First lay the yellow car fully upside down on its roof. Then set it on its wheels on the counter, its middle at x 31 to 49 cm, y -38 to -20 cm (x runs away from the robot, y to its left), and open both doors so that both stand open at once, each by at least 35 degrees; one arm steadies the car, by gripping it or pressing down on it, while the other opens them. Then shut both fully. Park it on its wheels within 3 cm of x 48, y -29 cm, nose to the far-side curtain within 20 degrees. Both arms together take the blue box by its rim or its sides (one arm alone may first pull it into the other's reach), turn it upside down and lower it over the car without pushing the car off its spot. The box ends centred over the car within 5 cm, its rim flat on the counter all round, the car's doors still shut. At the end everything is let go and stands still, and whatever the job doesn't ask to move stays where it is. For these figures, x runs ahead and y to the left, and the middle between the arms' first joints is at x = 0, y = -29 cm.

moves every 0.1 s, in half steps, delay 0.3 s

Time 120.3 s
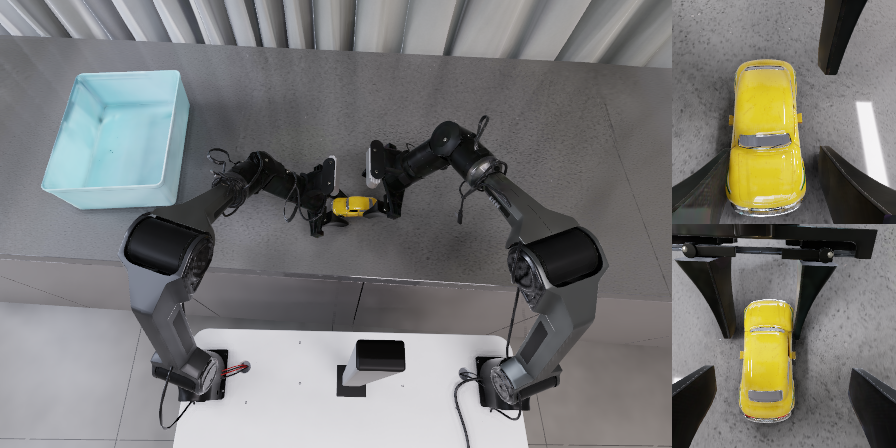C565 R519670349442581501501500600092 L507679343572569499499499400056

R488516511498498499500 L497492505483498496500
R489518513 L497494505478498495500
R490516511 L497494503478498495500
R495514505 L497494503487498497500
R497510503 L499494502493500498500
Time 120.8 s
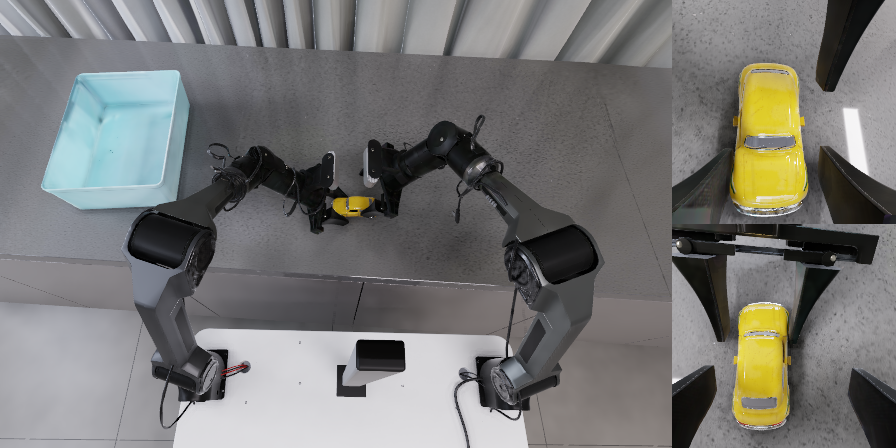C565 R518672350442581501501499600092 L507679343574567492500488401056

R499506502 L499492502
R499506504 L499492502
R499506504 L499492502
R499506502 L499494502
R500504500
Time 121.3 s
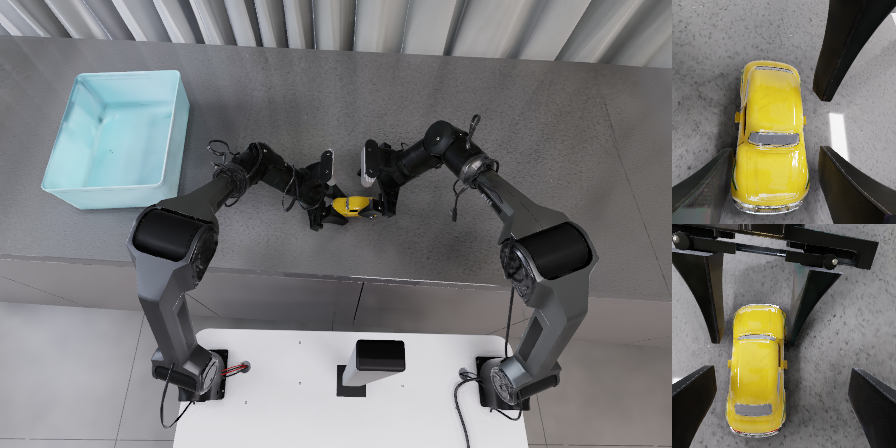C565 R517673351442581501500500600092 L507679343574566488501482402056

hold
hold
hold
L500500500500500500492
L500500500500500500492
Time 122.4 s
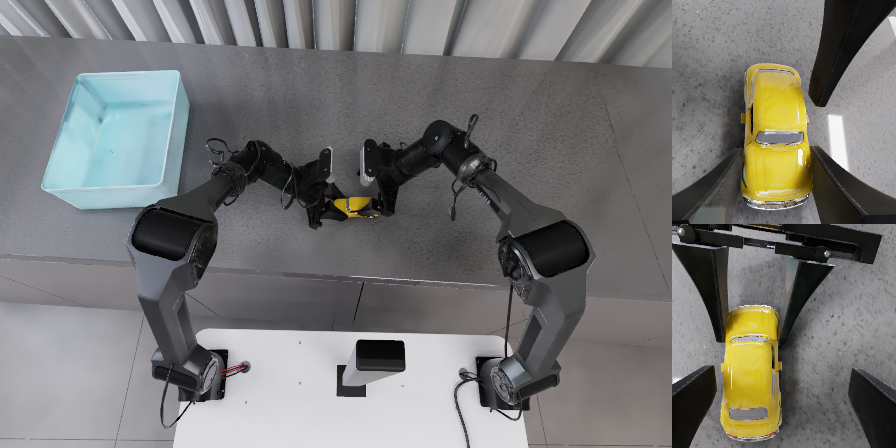C565 R517673351442581500500500600092 L507678344575565488501482402043

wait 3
R497506505500494500500 L500502500
R495510512500490500500 L500504500
R496508509500492500500 L500504500
R495508505 L498506500
R495510505 L500508500
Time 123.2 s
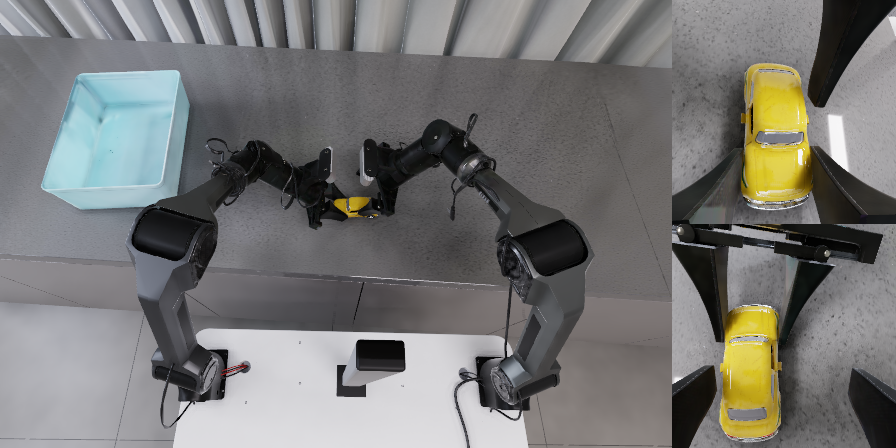C565 R516674352442581499499501600092 L507678344575565488501482402043

R493512506 L500508500
R493514506 L500508500
R493514506 L498508500
R493510506 L500508500
R493510506 L500508500
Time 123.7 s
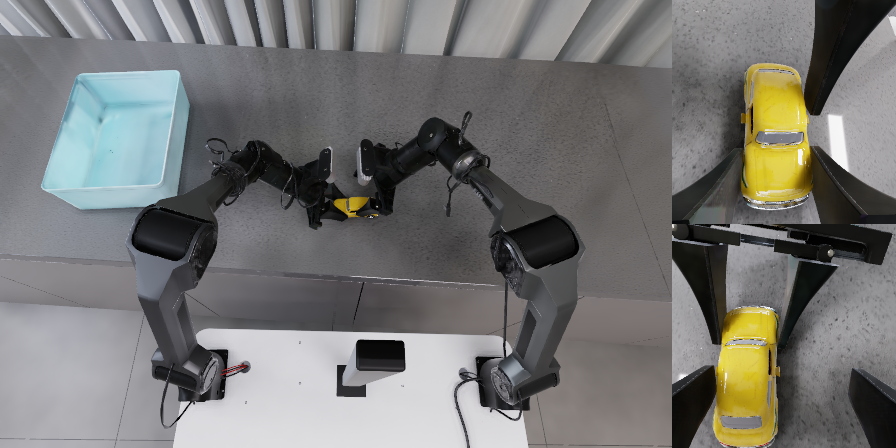C565 R515676351442582496497503600092 L507678344575565488500482402043

R493512506 L500508500
R493512504 L500506500
R493512504 L500506500
R493512506 L498506500
R495512505 L498506500
R495510505 L500506500
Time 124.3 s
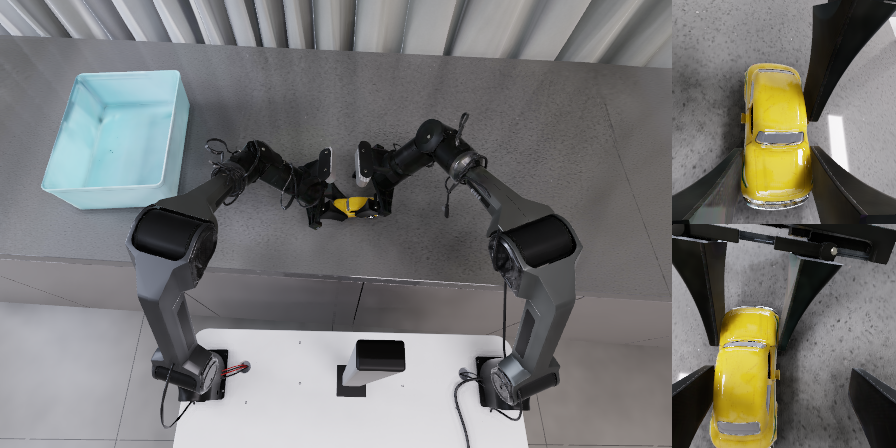C565 R515676351442582496496502600092 L507678344575565488500482402043

R495510505 L500506500
R496510507 L500506500
R498510507 L500504500
R498510507 L500504500
R498510507 L500504500
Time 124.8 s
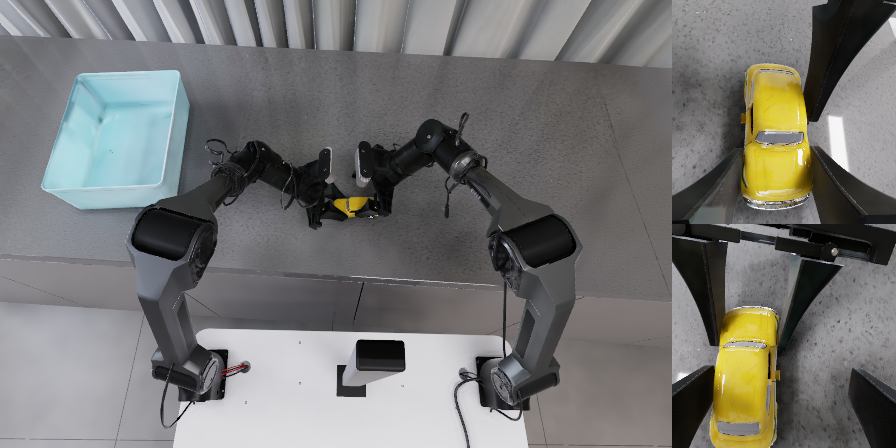C565 R515676351442581496495502600092 L507678344575565488500482402043

R498510507 L500504500
R498510507 L500504500
R498510507 L500504500
R498510500 L500504500
R497510497 L500504500
R496510493 L500504500
R495512489 L500504500
R494512485 L500504500
R491512482 L500504500
R488512478 L500504500
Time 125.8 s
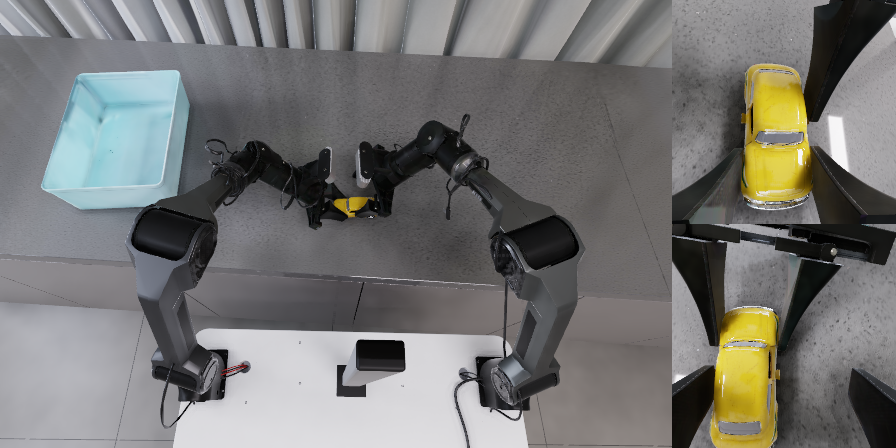C565 R515676351442581498497501600092 L507678344575565488500482402043

R488512476 L500504500
R486512477 L500504500
R487512481 L500504500
R490510486 L500504500
R493506489 L500504500
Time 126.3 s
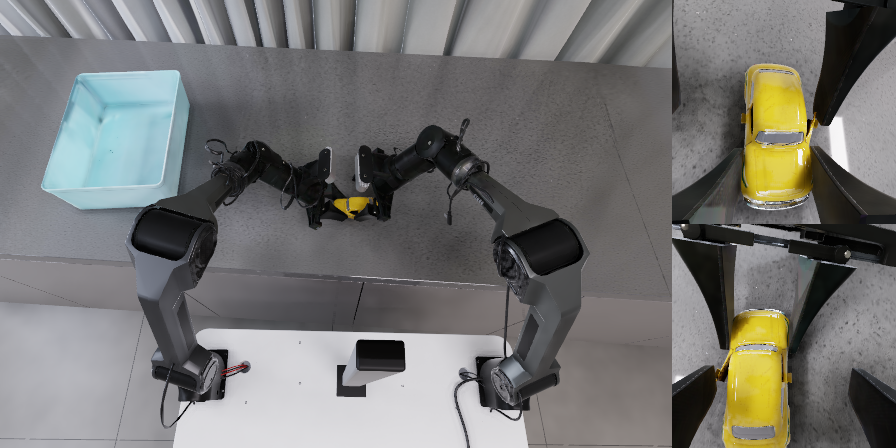C565 R514676348442581497497501600092 L507678344575565488500482402043

R496502491 L500504500
R495500489 L500504500
R499494488 L500504500
R501488487 L500504500
R505480488 L500504500
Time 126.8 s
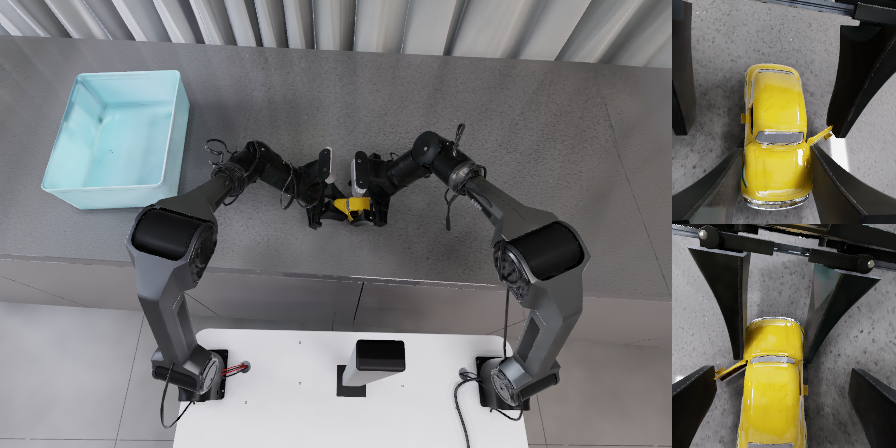C565 R513677347442581498497501600092 L507678344575565488500482402043

R510472491 L500504500
R516474482 L500504500
R521476476 L500504500
R522480474 L500504500
R521486478 L500504500
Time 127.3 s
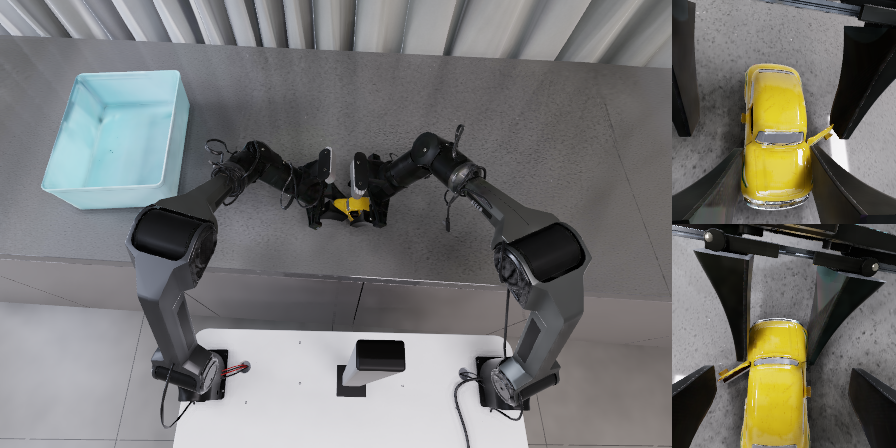C565 R513676346442581498497500600092 L507678344575565488500482402043

R520486483 L500504500
R519486485 L500504500
R519486485 L500504500
R516486488 L500504500
R511486493 L500504500
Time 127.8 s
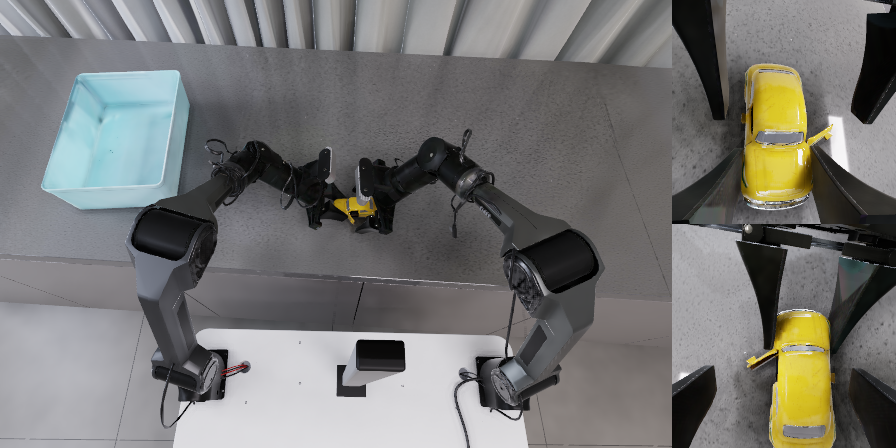C565 R516676341443582497496501600092 L507678344575565488500482402043

R508484498 L500504500
R506486501 L500504500
R506486501 L500504500
R504488499 L500504500
R501494498 L500504500
